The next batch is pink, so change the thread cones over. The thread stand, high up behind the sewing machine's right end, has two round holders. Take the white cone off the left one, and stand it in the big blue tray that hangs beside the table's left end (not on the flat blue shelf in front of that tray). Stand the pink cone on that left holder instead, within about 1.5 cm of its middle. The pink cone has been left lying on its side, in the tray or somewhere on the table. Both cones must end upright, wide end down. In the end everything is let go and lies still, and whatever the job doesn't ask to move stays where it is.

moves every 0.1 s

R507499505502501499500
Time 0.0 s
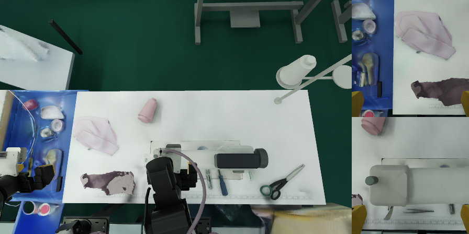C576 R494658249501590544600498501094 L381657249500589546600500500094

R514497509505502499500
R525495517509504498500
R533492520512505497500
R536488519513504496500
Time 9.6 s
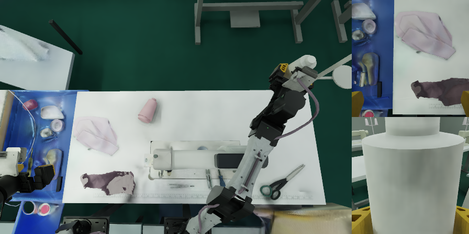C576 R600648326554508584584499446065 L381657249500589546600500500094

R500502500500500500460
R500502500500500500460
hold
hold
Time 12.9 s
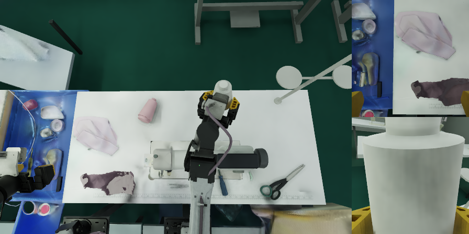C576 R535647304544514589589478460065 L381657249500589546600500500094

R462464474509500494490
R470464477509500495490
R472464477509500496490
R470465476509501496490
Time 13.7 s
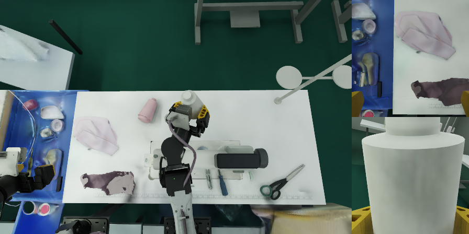C576 R511647297537510592590470467065 L381657249500589546600500500094

R464472476509499496490
R473471479508500497490
R475472479509500498490
R474473479510499498490
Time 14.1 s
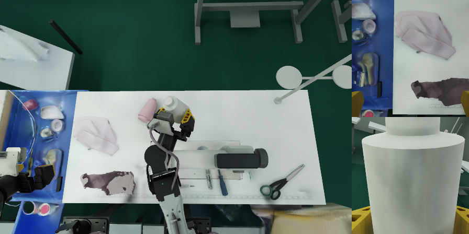C576 R499648293533507594589465472065 L381657249500589546600500500094

R467475478509498498490
R475475481508499498490
R476477482508499498490
R473479482509498498490
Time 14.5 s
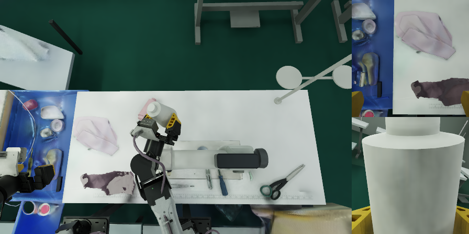C576 R487649290528503596589462476065 L381657249500589546600500500094

R466483482508496498490
R473485486506497498490
R473490488506497498490 L502500503500500498500
R470494490506496497490 L505499505499500497500
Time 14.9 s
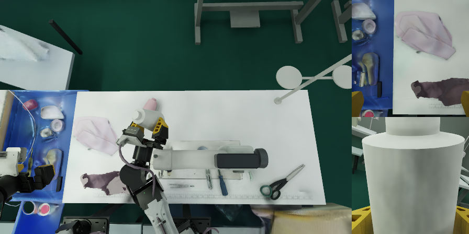C576 R476649286521498598589460480065 L381657249500589546600500500094

R462499490505494496490 L507499507499499495500
R470498492504496496490 L506497508500499495500
R470498493505495497490 L512493513501499492500
R468498493506494497490 L518491517501500489500
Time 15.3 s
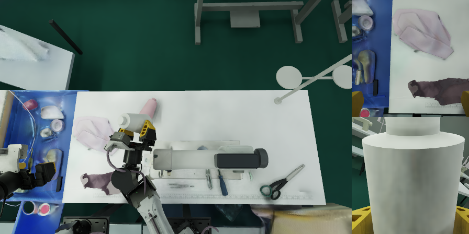C576 R465653285513494599589456485065 L382658251503590543600496503094

R462501492506492496490 L523491521500499486500
R469500493504494496490 L520492517500499488500
R469501495505493496490 L521491518500499487500
R466501496507491497490 L523490520500499486500
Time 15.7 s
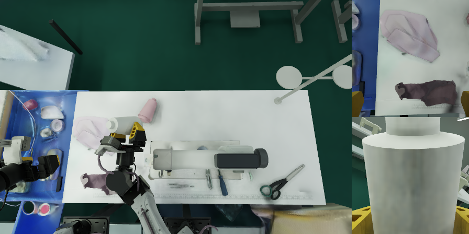C576 R455658284506491599587452490065 L387657256512590541599485505094

R460505496507489496490 L526490524500499484500
R465504496505490496490 L522493519500499486500
R465505497506488496490 L523492518500499485500
R463503498508487497490 L525490519499499484500
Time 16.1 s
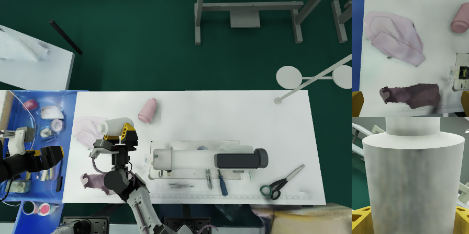C576 R445664284496487599585447497065 L392656262522589539596473508094

R458508498508485496490 L528490522499499483500
R464506497506487496490 L523493518499499486500
R464504498507486497490 L525493518499499484500
R463501500510485499490 L527491521499499483500
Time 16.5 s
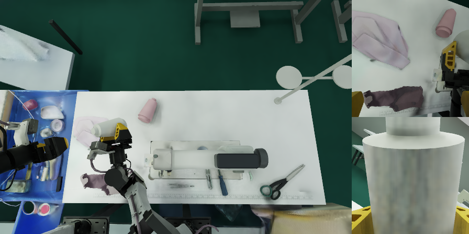C576 R436673285483485597581442505065 L397655268532587538592461511094

R461505501510484498490 L530491523499499482500
R463503502509486498490 L535499523498499481500
R467492502509487500490 L540504523498498481500
R476477502510491504490 L532503517498499485500
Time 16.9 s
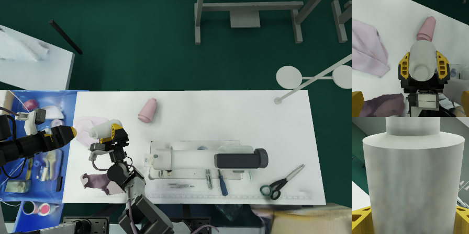C576 R428684285470486594575436515065 L406655275544581538585448512094

R483470501509494505490 L530515509495499488500
R488468501508496506490 L526521507496500491500
R491468502507498507490 L526522504496500493500
R492468502507498507490 L519509498498500495500
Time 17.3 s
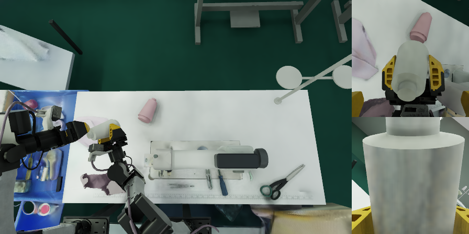C576 R426683285466484593575435516065 L413664278549580534581444516094

R492468502507499507490 L516502498500500496500
R494474502506499506490 L514500499502501497500
R497484500503499503490 L514501499502501497500
R498492499 L513502498502501498500
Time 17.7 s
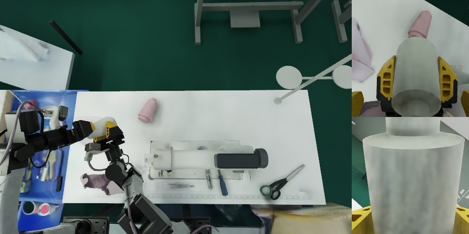C576 R425678286467478592577438513065 L416667279550580534580442517094

R499495499 L512500498502501498500
R499495499 L510498497
R500495499 L509497498
R500495499 L509498499
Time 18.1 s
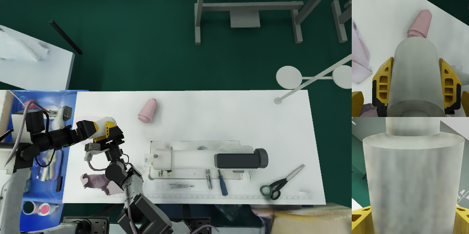C576 R425677286466478592577438514065 L417669280550579534580442517094

R500495499 L509498499
R500495499 L508496498
R500494499 L506494498
R500494499 L505493498
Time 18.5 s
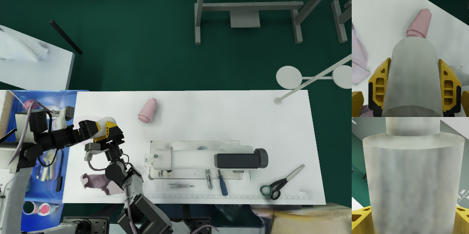C576 R424678286466479592577438514065 L419670280551579534579442517094

R500495499 L504493498
R500495499 L504493498
R500498500 L504493498
L503494498
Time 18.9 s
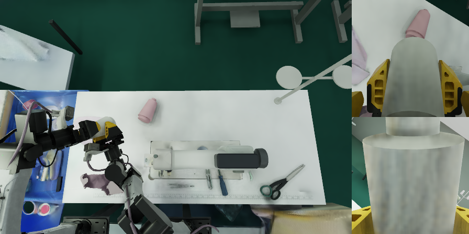C576 R424676286466478591577438514065 L419669280551579535579441516094

L502496498
L501499499
hold
hold
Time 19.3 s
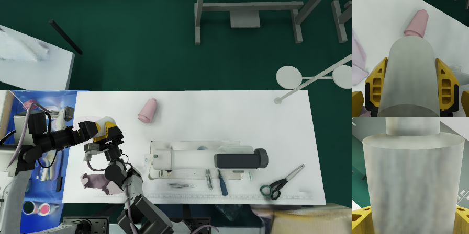C576 R424676286466478591577438514065 L419669279551578535579441516094

hold
hold
L501500500500500500460
L501500500500500500460
L501500500500500500460
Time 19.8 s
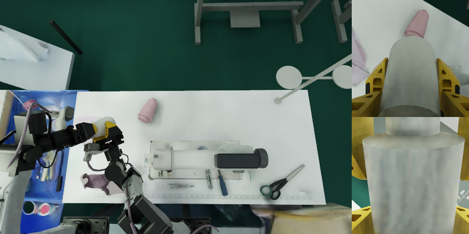C576 R424676286466478591577438514065 L419669279551579535580442516053

L501499500500500499460
L501499500500500499460
L501499500500500499460
L501499500500500499460
